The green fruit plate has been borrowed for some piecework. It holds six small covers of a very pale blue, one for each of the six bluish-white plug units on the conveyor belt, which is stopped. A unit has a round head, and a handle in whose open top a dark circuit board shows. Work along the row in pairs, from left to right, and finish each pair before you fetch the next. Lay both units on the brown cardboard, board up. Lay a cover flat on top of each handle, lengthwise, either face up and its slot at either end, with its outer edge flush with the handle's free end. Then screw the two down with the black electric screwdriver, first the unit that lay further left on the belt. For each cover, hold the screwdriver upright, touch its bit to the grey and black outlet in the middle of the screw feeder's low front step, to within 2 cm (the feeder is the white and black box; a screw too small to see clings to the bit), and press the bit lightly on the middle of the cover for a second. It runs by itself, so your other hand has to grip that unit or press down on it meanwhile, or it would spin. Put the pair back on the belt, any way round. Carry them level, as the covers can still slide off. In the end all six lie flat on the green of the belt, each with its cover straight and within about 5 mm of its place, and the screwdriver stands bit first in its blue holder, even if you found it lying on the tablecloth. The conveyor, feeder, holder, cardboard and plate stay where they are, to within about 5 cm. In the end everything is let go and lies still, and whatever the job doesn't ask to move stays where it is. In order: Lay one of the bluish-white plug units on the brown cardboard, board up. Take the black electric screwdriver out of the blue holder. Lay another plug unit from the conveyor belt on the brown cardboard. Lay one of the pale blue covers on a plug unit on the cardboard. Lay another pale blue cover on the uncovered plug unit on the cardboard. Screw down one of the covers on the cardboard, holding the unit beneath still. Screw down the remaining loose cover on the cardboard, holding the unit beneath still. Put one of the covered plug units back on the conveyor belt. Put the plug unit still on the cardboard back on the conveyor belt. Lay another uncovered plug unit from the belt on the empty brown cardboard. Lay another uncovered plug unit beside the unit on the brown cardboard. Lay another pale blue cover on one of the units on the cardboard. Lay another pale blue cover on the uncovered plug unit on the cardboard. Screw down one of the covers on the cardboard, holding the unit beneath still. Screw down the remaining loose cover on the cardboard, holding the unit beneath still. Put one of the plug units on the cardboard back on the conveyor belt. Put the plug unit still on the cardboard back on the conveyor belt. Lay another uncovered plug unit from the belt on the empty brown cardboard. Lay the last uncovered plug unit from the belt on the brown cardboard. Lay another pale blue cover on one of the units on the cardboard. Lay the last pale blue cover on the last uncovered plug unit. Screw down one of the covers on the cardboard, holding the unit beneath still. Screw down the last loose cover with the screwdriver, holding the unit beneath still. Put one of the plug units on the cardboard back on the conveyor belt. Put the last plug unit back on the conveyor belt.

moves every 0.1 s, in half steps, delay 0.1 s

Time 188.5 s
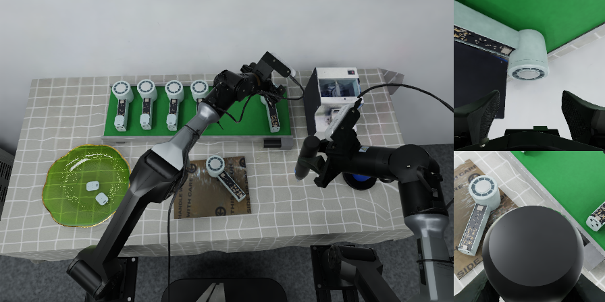C567 R548654316443573538558502582036 L539683384554566552432497573079

L504548502
L506528502
L506514504504500494500
L504502504
L502496502
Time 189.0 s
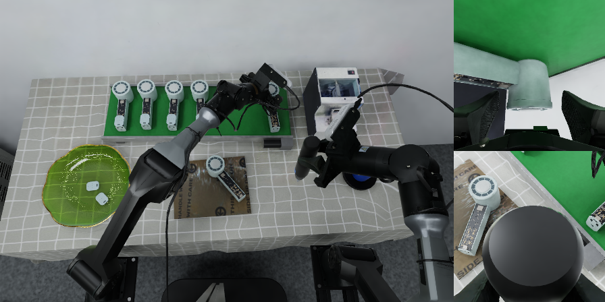C567 R548654316443573538558502582036 L539692384554566552433497574079

L502490502502500496460
L502484502502500498460
L504482502502500496473
L502482502502500496487
L502482502502500498487
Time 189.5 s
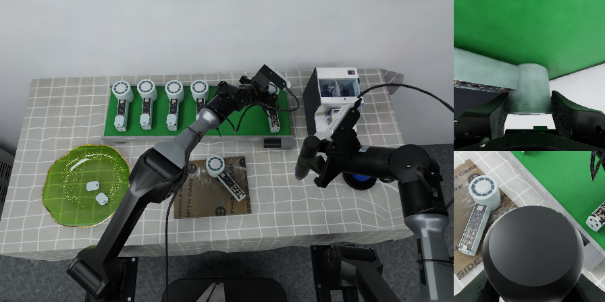C567 R548654316443573538558502582036 L538694384554566552432498574051

L502482502502500498487
L502460502
L502440500
L475430477502498496490
L473438477504496494490
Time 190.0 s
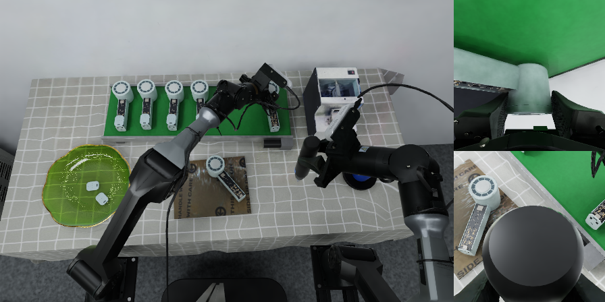C567 R548654316443573538558502582036 L538692383553568551433497574051

L452438458506494494490
L429444437506490492490
L402454413506486492490
L388458405508482490490
L382462406508480490490
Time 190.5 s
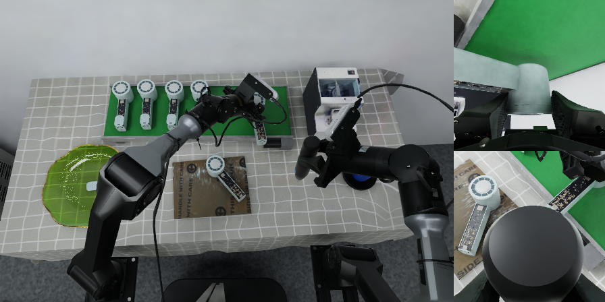C567 R548654316443573538558502582036 L524686367550569552430498571051

L378464406508478492490
L378466406508476492490
L378472406508476494490
L376478406508476494490
L376486406506472494490
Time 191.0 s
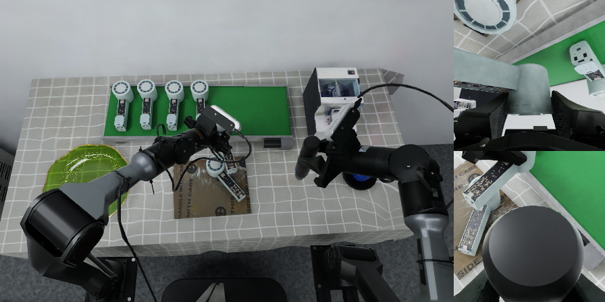C567 R548654316443573538558502582036 L498683344544568559421498562051

L376492406506470494490
L411508434508460490490
L436520461506456498490
L439548471504436500490
L449560480502444500490
